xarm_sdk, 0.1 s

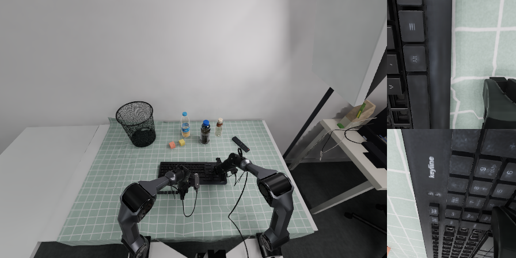R 343 -87 38, 12 41 -90, -98 -7 -17, 0. L 245 98 24, -2 1 -100, -100 3 2, 13. Camera -85 46 918, 67 -1 -74, -3 -100 0
right.set_servo_cartesian([343.0, -86.9, 38.5, -169.6, 23.5, -81.9])
right.set_gripper_position(0)
left.set_servo_cartesian([245.3, 98.0, 24.3, 178.8, 0.8, -91.8])
left.set_gripper_position(113)

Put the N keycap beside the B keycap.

right.set_servo_cartesian([328.4, -99.5, 15.7, -173.5, 21.5, -82.8])
left.set_servo_cartesian([245.3, 95.2, 23.2, 178.8, 0.7, -91.8])
left.set_gripper_position(0)
